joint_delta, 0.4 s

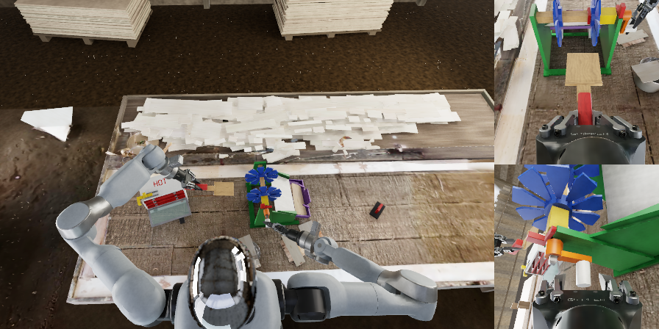R joints -66 9 -19 114 117 -6 -18, 371 -169 159, 54 73 -41, 4 -51 -86, 55. L joints -19 -38 66 -80 -40 21 66, 530 138 241, 0 -57 -82, -100 -1 1, 22. Camera -109 -34 1412, 54 -3 -84, -4 -100 2

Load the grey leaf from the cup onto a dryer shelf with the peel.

R452408472541502555433501 L500500500500500500500478
